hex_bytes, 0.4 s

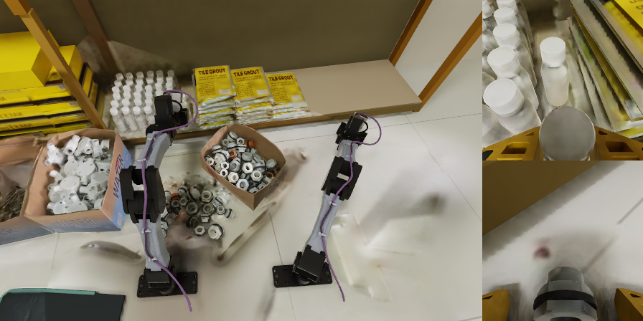R 538 949 806, 49 53 69, 82 0 -57, 69. L -249 754 746, 6 48 88, 100 0 -7, 26. Camera 968, 0 83 56, 100 0 0

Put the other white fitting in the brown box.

80680C8058008008004DB800800800800800800FFF
